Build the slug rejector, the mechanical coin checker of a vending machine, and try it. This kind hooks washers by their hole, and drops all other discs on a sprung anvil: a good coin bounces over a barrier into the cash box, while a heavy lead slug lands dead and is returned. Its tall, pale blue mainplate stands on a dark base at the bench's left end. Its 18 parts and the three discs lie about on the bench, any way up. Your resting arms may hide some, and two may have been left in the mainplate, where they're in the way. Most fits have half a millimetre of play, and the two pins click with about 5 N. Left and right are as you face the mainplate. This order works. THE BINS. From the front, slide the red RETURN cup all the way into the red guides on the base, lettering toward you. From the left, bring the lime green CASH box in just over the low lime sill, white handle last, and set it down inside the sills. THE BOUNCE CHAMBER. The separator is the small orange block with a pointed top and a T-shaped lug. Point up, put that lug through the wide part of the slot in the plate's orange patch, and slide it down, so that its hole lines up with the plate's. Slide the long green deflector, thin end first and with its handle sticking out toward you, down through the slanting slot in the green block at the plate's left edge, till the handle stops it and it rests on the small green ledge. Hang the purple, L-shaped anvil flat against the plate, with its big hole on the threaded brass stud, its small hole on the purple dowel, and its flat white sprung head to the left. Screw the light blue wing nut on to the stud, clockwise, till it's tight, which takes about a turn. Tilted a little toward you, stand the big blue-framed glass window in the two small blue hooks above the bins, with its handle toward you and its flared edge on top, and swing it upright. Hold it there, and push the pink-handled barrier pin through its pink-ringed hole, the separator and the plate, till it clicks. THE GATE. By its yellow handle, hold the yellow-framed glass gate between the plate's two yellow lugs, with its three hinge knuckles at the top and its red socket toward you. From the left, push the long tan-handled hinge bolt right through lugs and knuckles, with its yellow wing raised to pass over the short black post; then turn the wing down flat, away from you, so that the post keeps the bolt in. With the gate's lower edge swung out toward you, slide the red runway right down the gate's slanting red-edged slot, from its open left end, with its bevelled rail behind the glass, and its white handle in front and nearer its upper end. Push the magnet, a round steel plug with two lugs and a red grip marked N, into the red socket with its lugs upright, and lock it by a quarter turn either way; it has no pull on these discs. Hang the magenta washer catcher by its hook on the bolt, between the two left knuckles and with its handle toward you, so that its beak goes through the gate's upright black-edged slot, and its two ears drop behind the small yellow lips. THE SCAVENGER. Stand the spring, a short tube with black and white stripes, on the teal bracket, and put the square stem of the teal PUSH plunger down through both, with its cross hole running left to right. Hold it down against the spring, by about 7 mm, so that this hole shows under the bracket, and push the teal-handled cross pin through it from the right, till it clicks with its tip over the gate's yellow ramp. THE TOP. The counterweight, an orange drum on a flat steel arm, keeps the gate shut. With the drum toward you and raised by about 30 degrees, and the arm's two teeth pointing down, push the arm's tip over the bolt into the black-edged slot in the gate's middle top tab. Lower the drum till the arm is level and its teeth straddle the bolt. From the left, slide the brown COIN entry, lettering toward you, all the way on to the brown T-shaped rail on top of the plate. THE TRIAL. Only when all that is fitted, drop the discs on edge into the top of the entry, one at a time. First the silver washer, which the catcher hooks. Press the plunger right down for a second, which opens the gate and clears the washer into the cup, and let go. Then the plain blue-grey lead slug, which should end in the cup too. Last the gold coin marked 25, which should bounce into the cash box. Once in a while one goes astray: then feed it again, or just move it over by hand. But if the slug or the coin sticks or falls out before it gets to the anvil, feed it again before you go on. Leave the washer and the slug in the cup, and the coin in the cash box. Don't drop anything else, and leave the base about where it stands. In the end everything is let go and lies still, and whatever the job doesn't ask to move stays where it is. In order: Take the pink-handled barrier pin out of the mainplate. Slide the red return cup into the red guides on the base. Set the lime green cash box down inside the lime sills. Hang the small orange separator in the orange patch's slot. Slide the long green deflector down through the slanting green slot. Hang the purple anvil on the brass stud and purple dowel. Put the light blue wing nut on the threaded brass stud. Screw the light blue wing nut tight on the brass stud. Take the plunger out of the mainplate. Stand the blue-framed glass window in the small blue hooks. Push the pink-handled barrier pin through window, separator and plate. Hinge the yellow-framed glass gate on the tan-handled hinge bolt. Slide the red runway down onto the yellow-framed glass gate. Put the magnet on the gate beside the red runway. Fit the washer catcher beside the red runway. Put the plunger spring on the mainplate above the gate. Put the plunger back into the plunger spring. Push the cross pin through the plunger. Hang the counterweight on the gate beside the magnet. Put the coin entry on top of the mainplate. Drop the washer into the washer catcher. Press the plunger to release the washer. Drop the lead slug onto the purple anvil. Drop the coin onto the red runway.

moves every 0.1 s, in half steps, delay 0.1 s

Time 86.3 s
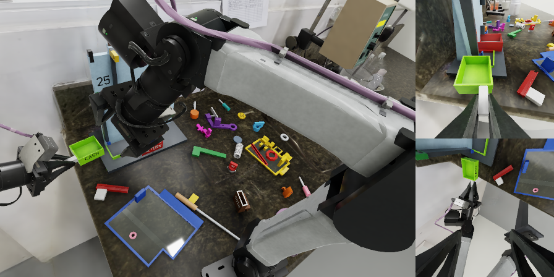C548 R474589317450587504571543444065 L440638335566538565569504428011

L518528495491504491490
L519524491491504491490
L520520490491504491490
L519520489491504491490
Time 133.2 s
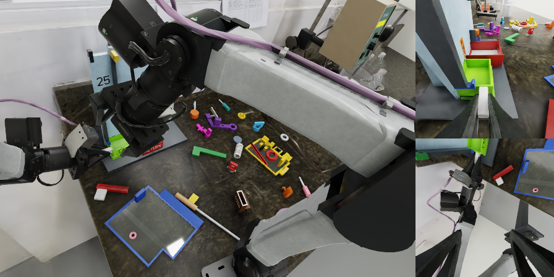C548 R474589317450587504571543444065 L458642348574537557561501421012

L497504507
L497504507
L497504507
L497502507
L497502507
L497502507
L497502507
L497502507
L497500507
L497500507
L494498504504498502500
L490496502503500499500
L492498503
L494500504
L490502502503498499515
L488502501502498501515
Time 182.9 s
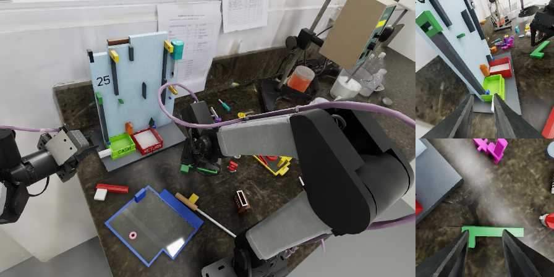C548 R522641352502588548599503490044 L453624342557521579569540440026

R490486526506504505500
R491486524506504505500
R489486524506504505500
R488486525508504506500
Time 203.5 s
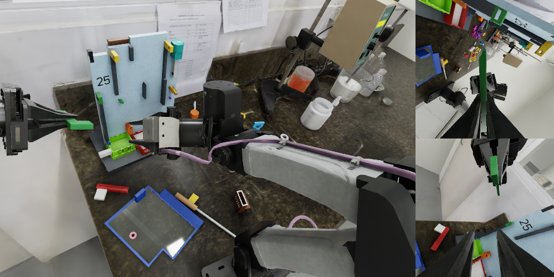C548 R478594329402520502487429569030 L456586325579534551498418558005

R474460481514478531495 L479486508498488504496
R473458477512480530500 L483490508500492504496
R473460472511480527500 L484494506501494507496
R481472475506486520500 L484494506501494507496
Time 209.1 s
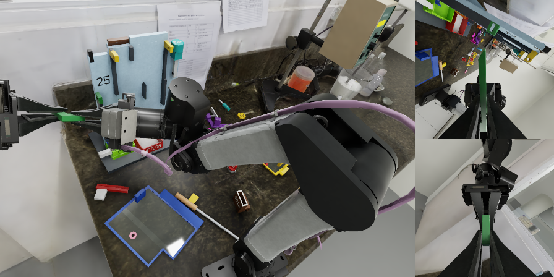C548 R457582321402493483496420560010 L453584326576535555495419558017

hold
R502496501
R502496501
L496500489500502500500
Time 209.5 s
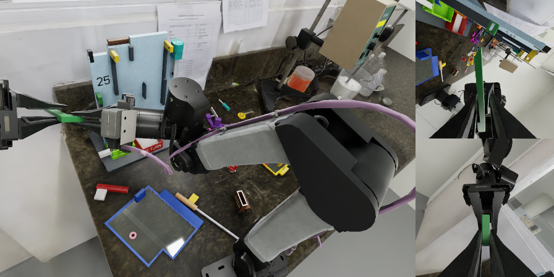C548 R457582321402493483496420560010 L453584326576535555495419558017

L492498479498504499500
L482494472
L477488469
L482490476
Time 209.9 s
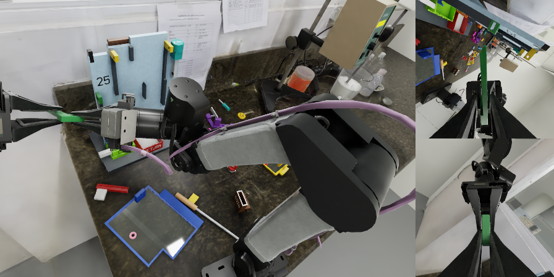C548 R457582321402493483496420560010 L450583323576535555496418558017

L486496478
L489500481495504497500
L485500484495502497500
L488504488495502497500
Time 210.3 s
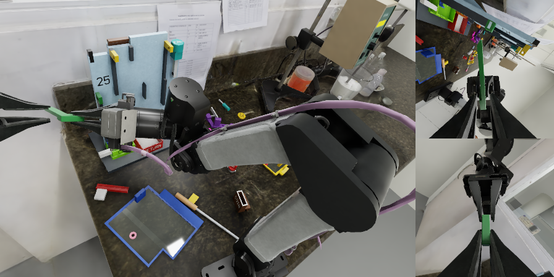C548 R457582321402493483496420560010 L448580320576535555497417556017

L488508492493502497500
L486508496493500497500
L482506500495500497500
L483504499495498497500
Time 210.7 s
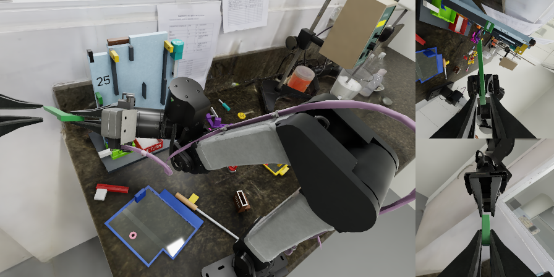C548 R457581321402492483496420560010 L446580319576535555498417556017

L487506500495500496500
L494510499494500495500
L496510500494500495500
L497510501494500495500
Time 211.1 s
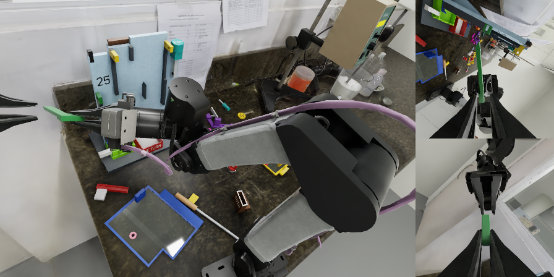C548 R457581321402492483496420560010 L445579319575535556497417556017

L497510501494500495500
L497510501494500495500
L497510501495500497500
L497506501
hold
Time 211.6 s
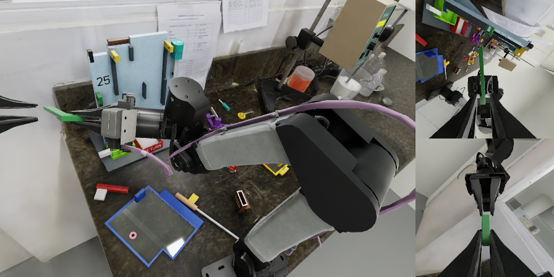C548 R457581321402492483496420560010 L445580320576535555496418558017

hold
hold
hold
hold
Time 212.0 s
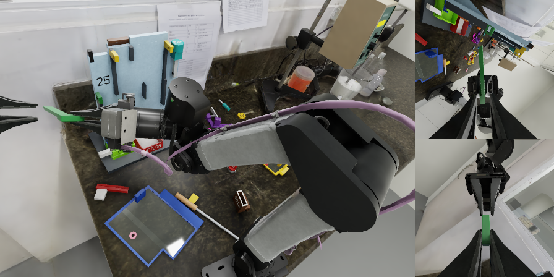C548 R457582321402493483496420560010 L444580320576535555496418558017

R497508505493514497491 L476502491500492500500
R497516512485528491491 L454502481500484500500
R492520512477536487491 L431502472498476499500
R490522511476538485491 L425502467498474499500
R489526515476536485491 L438500467498478499500
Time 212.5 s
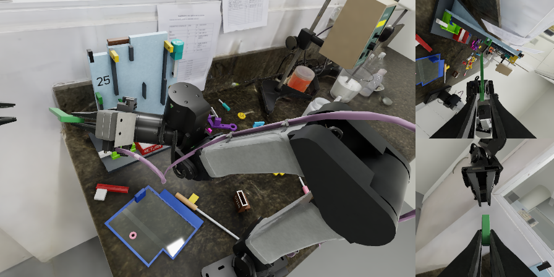C548 R457582321400495497502424565010 L433581317568536564489419557017

R489532519477536483491 L441500466500476500500
R485534522477538483491 L438500467500476500500
R486532520479536484491 L438498467500474500500
R485528522481536484491 L435498465500474500500
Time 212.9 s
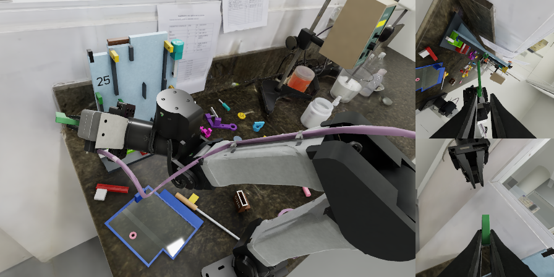C548 R455586322401503513507430571010 L420581313557536574480419555017

R484526525483536485491 L436498468500474500500
R484518525486534487491 L439498469500476500500
R479512530489538486491 L434498471502474501500
R476514533490540484491 L429498471502472501500
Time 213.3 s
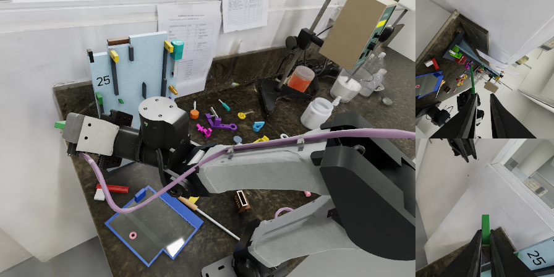C548 R453591324405513528513434574010 L408581308546536581472419551017

R477514529491534487491 L444498478500478500500
R481526531491538482491 L448498480501480498500
R484530530490542478491 L449498483501480498500
R484528525493546477491 L461498488501486498500
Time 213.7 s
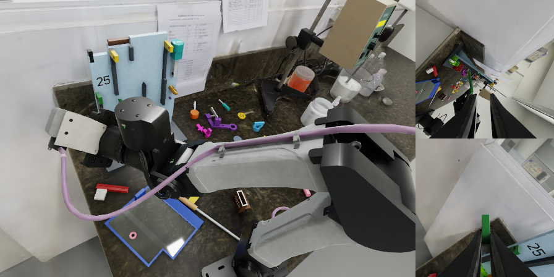C548 R450594327413522544520435573010 L399581303535536587466419547017

R486526525496550476491 L476498495501492498500
R498526523499552473491 L492498503
R503526521502554472491 L498498504
R512518517506554472491 L500498504
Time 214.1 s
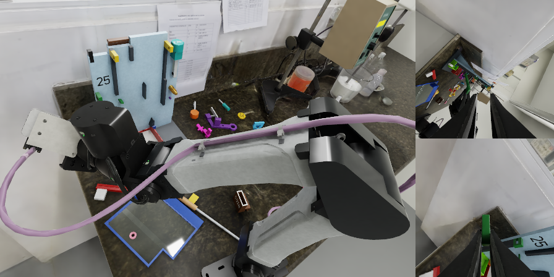C548 R448597328428533561527432568010 L395581302532536588464419546017

R515514511511552472491 L500498504
R517506506515550472491 L500498504
R518498504517548473491
R516490503521544474491
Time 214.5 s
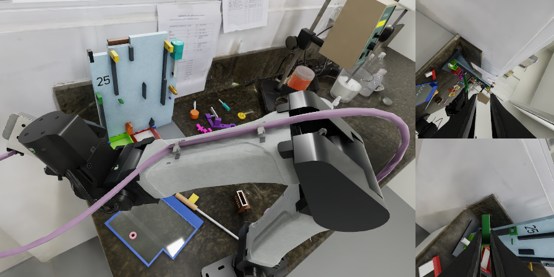C548 R448598327448536577531424557010 L395581302532535588463419546017

R516484503523542475491
R513480506524540476491
R507476508526538477491
R497468512528534478491
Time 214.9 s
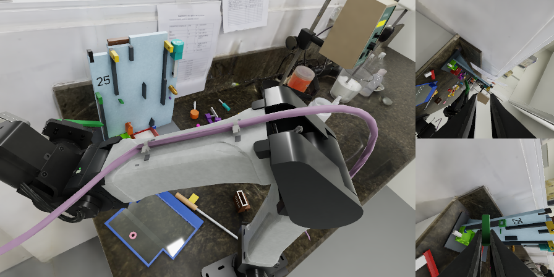C548 R448595327466532588532415543010 L395581302532535588463419545017

R490464513530532479491
R478466518527526484491
R471470520525522485491
R471482524517514488491
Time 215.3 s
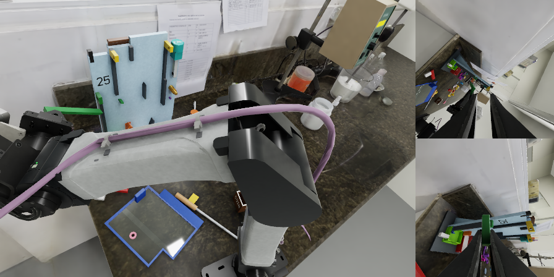C548 R444590330479523595531409528010 L395581303532535588463419546017

R469490528512510493491
R479496521509506495491
R480498524506506496491
R480500524505506498491
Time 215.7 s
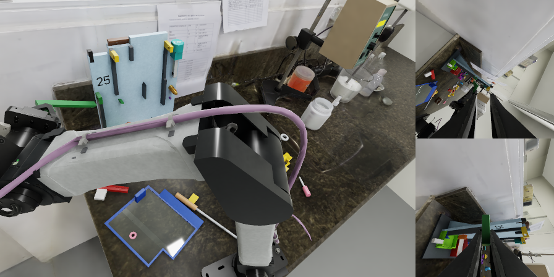C548 R440590332482519596528407524010 L395581303532535588463419546017

R480500524504504500491
R484502519
R485504517
R485508517501504498491
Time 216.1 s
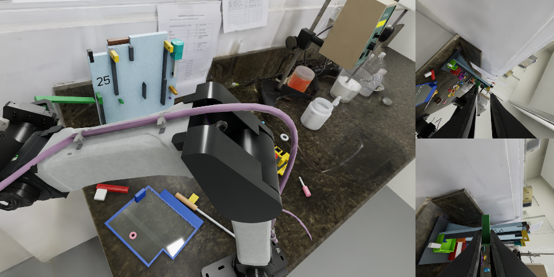C548 R439589335482518597529407523010 L395580303532535588463419546017

R483512518
R484512521
R489510515
R489508510
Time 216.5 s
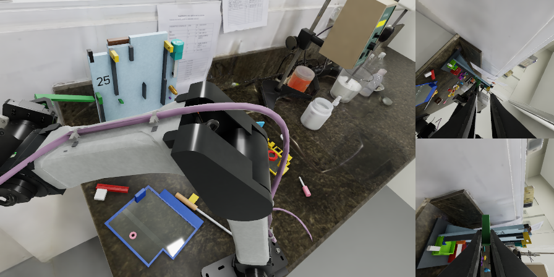C548 R438590337484518597529407522010 L395580303532535588463419546017

R489506506
R487506505
R487506505
R489506506
R491504505
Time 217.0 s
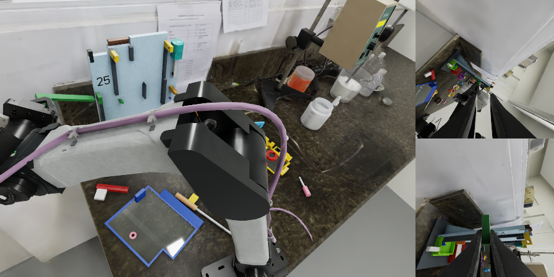C548 R438591337484518597529407522010 L395580303532535588463419546017

R496502505
R496500503
hold
hold
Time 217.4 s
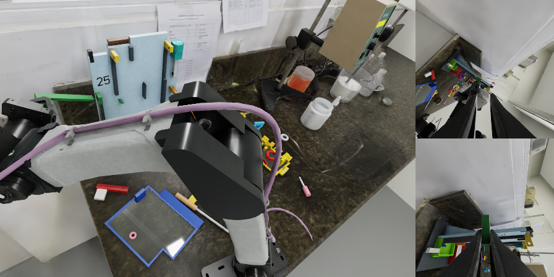C548 R437591338484518597529407522010 L395580303532535588463419546017

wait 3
R504502497
R510502493
R515504492
R518504491
R519502491
R516496494
R514490493
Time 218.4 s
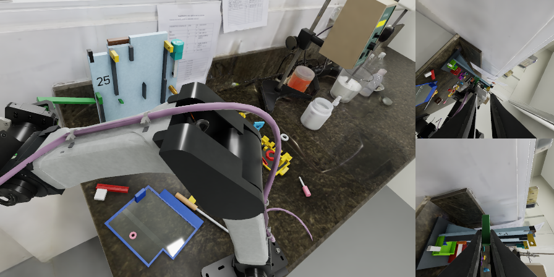C548 R438593337485519597526406522010 L395580303532535588463419546017

R513488495
R513488495
R513488495
R511486494
R508484497
